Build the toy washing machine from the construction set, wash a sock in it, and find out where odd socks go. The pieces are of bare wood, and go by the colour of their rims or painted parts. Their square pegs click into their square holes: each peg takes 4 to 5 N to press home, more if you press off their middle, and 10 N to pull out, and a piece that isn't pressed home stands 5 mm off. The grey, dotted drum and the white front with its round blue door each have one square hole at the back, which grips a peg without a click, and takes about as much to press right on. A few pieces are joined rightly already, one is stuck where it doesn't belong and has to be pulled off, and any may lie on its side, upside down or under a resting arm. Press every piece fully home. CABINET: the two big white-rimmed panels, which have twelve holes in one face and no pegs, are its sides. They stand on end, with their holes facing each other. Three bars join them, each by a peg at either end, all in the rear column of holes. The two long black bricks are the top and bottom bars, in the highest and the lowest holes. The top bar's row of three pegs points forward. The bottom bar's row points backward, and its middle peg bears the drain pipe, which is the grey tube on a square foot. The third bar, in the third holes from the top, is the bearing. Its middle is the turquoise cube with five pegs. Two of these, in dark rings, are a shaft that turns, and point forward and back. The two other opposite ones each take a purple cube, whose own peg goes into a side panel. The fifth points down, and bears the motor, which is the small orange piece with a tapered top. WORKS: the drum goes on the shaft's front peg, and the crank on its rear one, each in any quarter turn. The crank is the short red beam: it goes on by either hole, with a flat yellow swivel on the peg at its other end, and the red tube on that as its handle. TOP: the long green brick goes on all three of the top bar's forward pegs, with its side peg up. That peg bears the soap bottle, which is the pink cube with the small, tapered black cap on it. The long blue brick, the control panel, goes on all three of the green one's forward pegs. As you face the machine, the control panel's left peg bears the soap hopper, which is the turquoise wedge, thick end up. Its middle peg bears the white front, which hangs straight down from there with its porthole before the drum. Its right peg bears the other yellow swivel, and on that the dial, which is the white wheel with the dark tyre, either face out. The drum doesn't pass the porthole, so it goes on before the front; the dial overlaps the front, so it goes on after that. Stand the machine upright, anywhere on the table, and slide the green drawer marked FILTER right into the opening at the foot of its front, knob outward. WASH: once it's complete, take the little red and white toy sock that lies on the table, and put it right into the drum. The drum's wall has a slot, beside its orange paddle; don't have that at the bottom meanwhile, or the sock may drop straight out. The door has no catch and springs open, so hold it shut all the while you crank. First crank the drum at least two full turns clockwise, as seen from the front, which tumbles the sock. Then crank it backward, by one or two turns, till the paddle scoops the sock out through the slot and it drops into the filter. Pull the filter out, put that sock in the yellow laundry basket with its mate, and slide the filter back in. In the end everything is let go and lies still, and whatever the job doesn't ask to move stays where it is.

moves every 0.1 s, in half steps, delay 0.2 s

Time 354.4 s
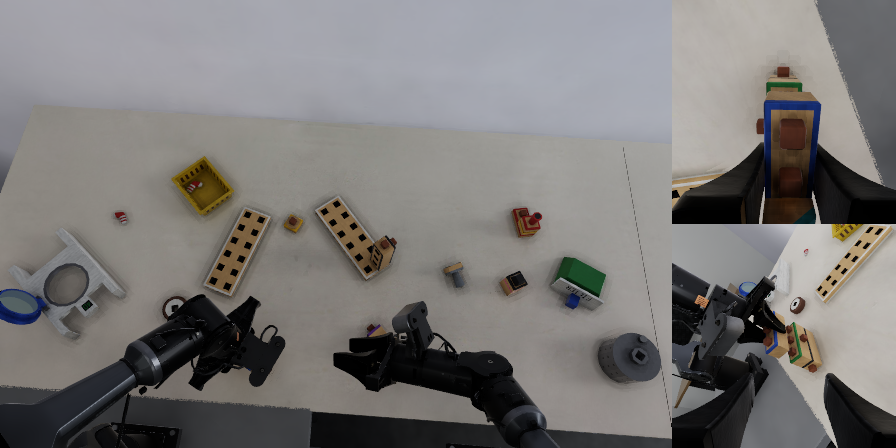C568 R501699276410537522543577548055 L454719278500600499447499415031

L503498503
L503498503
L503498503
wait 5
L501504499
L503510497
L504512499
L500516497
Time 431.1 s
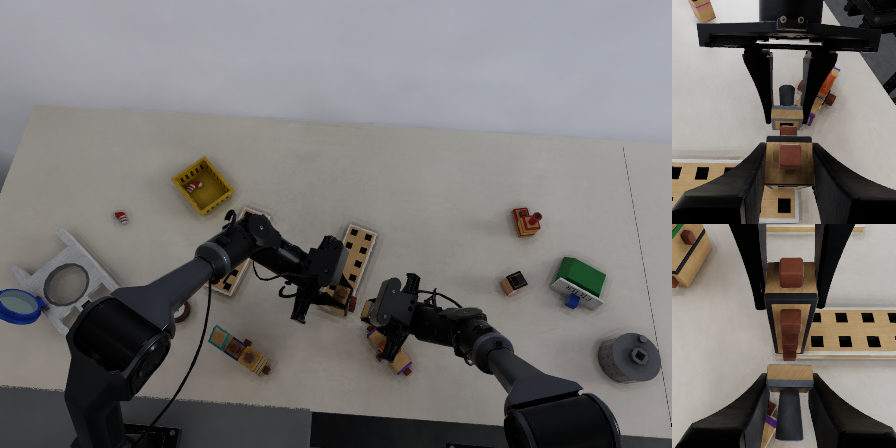C568 R513729298435572525536500593031 L503719302567570474465500406031

R500496500
R500496500
R499496501
R500496500
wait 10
R494498503
R489496503
R487496504
R487496507
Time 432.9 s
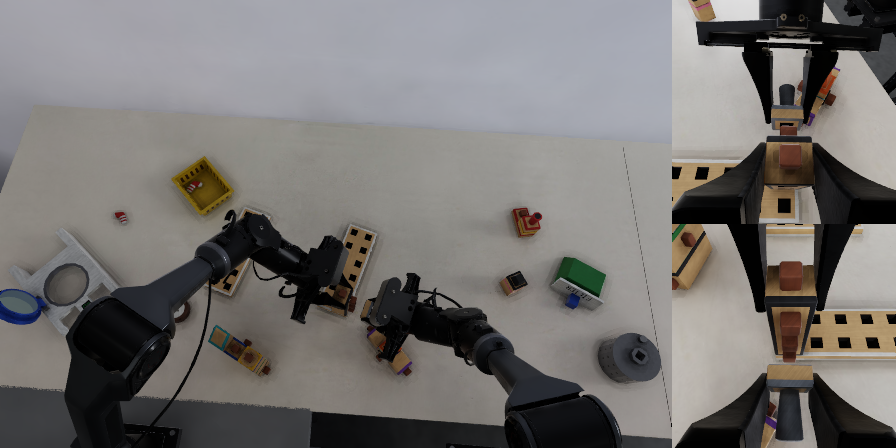C568 R513728298435572525536500593031 L503719302567570474465500406031

R489496508
R490498510
R493500510
R496500507
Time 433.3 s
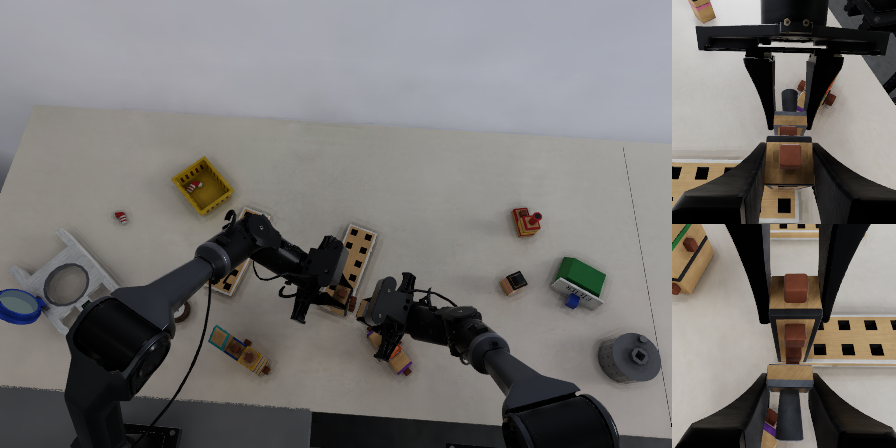C568 R511728299435572525536501593031 L503719302567570474465500406031

R497502506
R499502504
R499502504
R500502506
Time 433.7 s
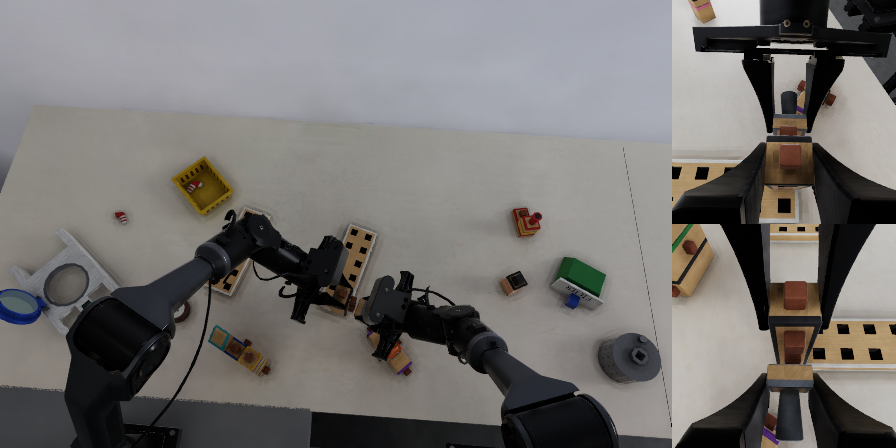C568 R510727299435571525536500593031 L503719302567570474465500406031

R500502506
R500502506
R499502504
R500502506
R500502506
R500502506
R500504503
R500504503
R500504503
R500504503
R500504503
R500504503
R500504503
R500504503
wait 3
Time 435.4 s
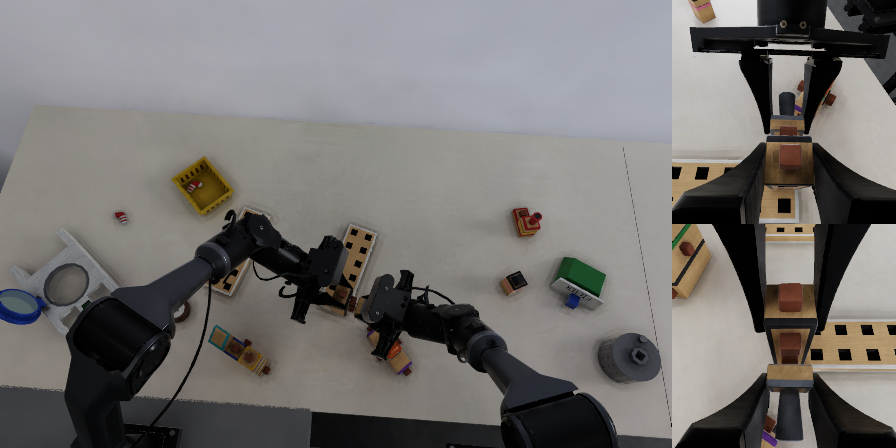C568 R510727300435571525536500593031 L503719302567570474465500406031

hold
R500500500501498501490
R501500501
R500500500
R496500496
R494500497
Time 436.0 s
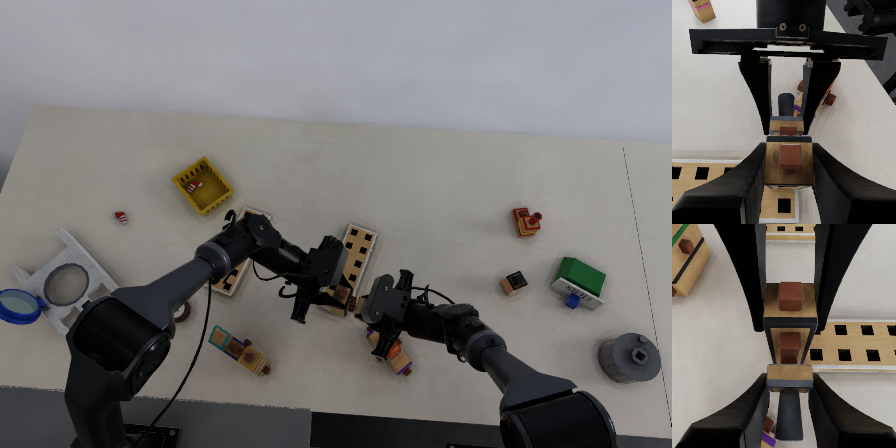C568 R510728300435571525535499593031 L503719302567570474465500406031

R494500497
R494500497
R494500497
R493500498
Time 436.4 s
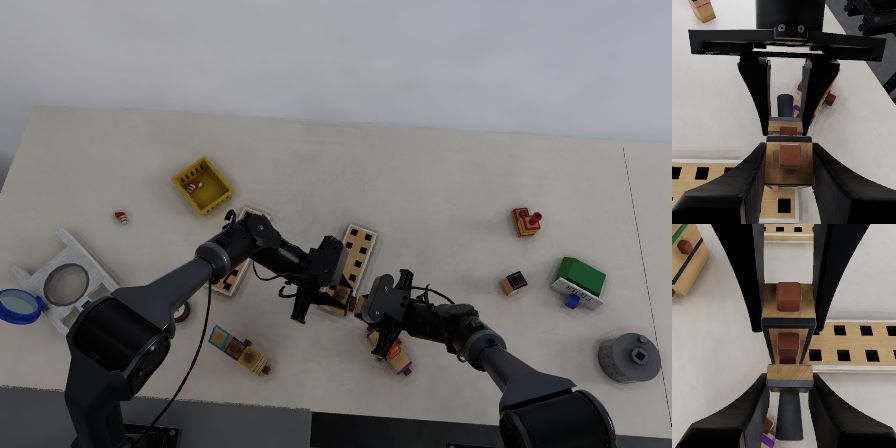C568 R510728300435571526536499593031 L503719302567570474465500406031

R493498501
R493498501
R493498501
R494498500
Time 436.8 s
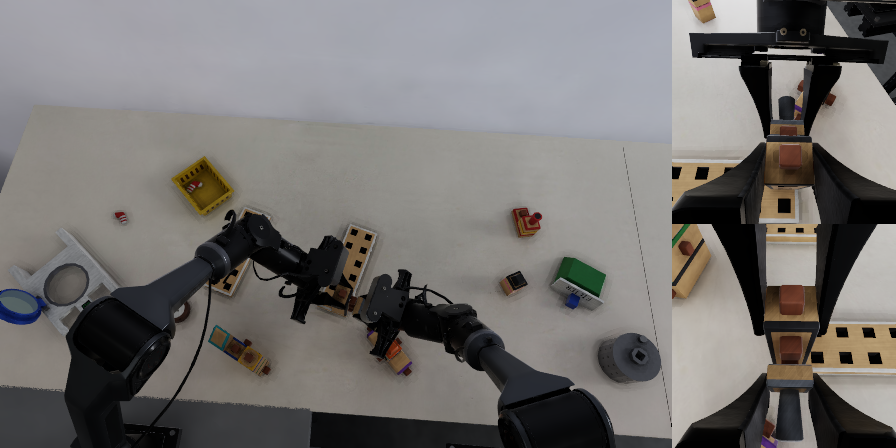C568 R509728300434571525535500593031 L503719302567570474465500406031

R496498501
hold
hold
hold
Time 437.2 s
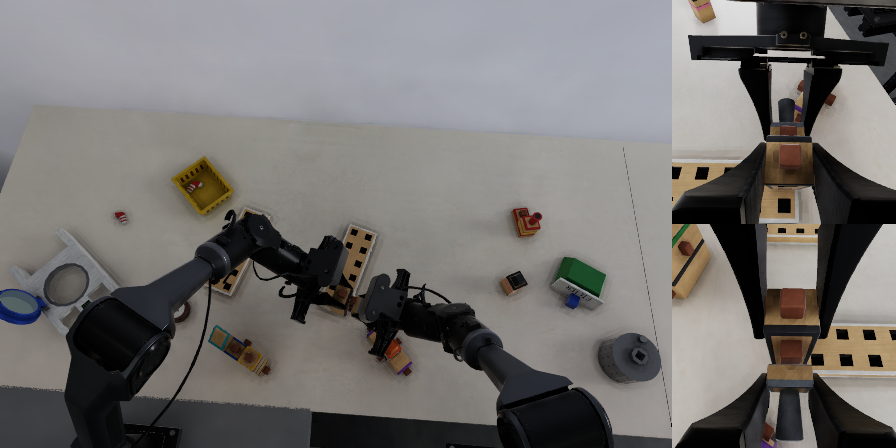C568 R509728300435571525535499594031 L503719302567570474465500406031

hold
R489492500500498503490 L503504494
R482488501500496506490 L504508487499502501490
R483488500501496504490 L504508487
R480486500503494506490 L504512485496502504490
R476482501504494507490 L506514480494502503490
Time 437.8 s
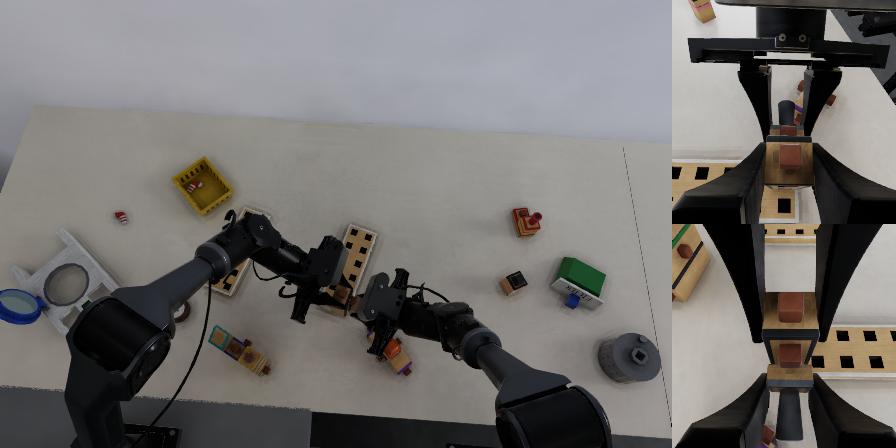C568 R508728301434571525536500593031 L503719302567570474465500406031

R473480501503492509490 L506516477494504503490
R469478502504492510490 L506518475493504504490
R465474501504492510490 L508520470493506504490
R465472501505492511490 L509522469493506504490
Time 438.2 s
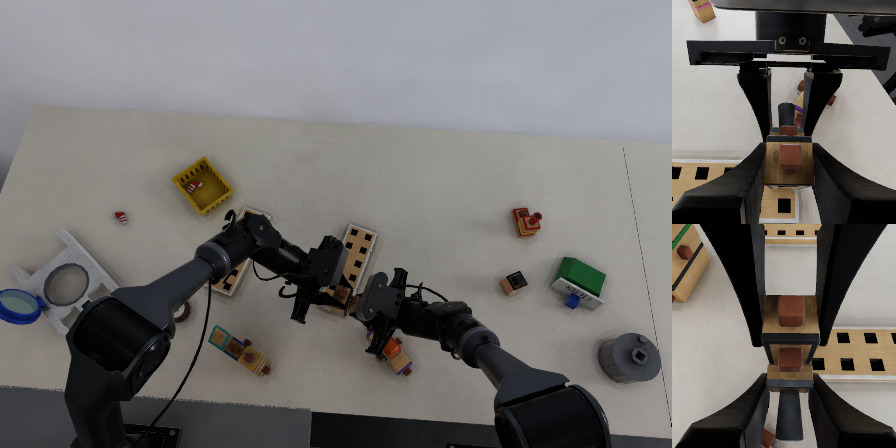C568 R507728301434571525535500594031 L503719302567570474465500406031

R466472499505492511490 L508524470493506504490
R466472499504492510490 L508524470493506504490
R466472499504492510490 L508524470493506504490
R466472499505492511490 L508522470493506504490
R466472499505492511490 L508522470493506504490
R466472499504492510490 L508522470493506504490
R466472499504492510490 L508524470493506504490
R466472499505492511490 L508522470493506504490
R466472499505492511490 L508524470493506504490
R475478500503494509490 L505516479496504504490
R483484500503496506490 L503512486497502503490
R487488501501496504490 L502508490
R492492500501498504490 L502506493499500501490
R496494501501498501490 L500502497
R496494501 L500502500
R500498500500500500490 L499498501500498500490
R504502501 L498496507
R506504500499502499490 L498496507
R504502499 L499496504
L500496503
R503502500500500497520 L500496503
R503502500500500497520 L501496504
R504502499499500499516 L501496504
R504502499 L500496503
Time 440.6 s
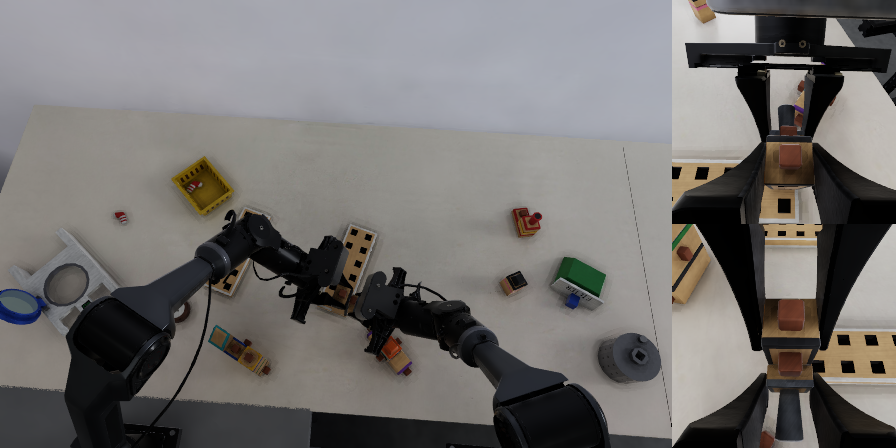C568 R507728301434571525536500593040 L503719302567570474465500406031

R504502499 L500496503
R503502497 L500496503
R501504496 L500496503
R501504496 L501496504
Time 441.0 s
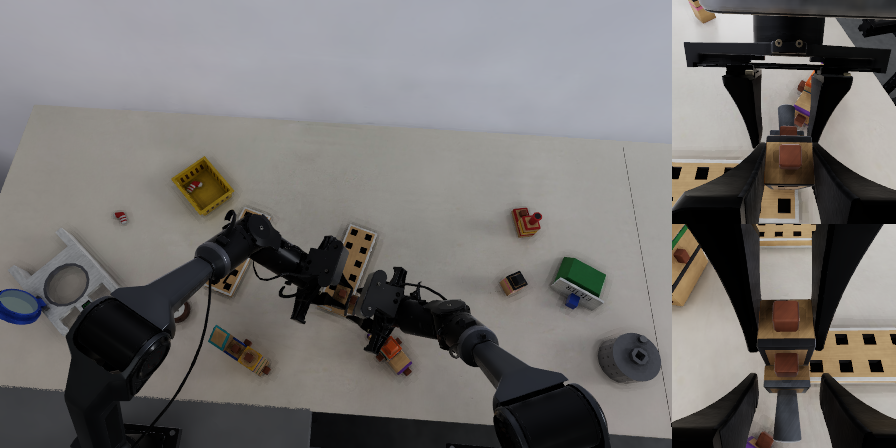C568 R507728301434571525537501593049 L503719302567570474465500406031

R501504496 L501496504
R501502496 L500496503
R501502496 L500496503
R501502496 L500496503
R501502496 L500496503
R501502496 L501496504
R501502496 L500496503
L500496503
L500496503
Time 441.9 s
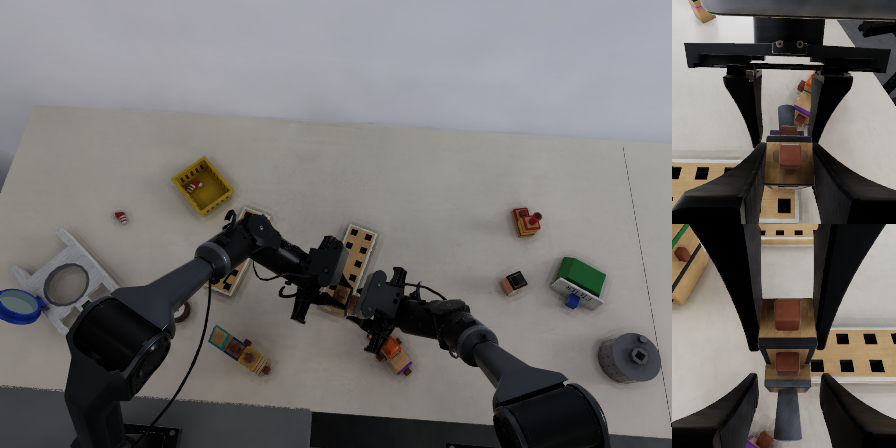C568 R507728301435572525536501593049 L503719302567570474465500406031

L501496504
L500496503
L500496503503498500519
L500496503503498500519
L500496503500498500516
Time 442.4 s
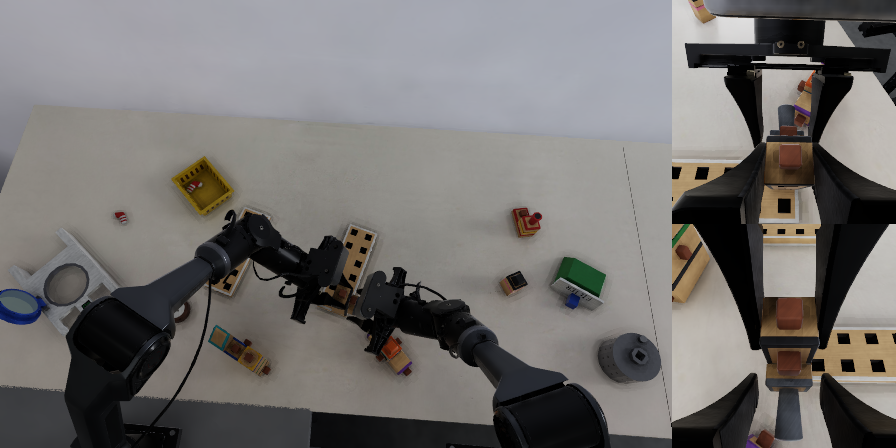C568 R507728301435572524535501593049 L503719302567570474465500406032

L504482501
L508474503
L508472503503500494500
L508472503503500494500
